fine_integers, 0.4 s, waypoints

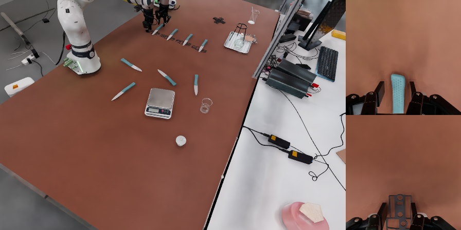R 68 80 11, 0 0 -100, -2 100 0, 43. L 119 204 20, -12 0 -99, 99 2 -12, 45. Camera 866 -1163 848, -21 55 -81, 88 46 8
6834,7981,1082,-336,31404,-63,4253,11876,20397,1984,-21370,-21864,1248,4539

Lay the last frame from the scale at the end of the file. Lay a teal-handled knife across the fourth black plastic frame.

6808,7942,1493,-362,31416,-184,5725,11860,20285,2211,-21358,-21859,1306,5955
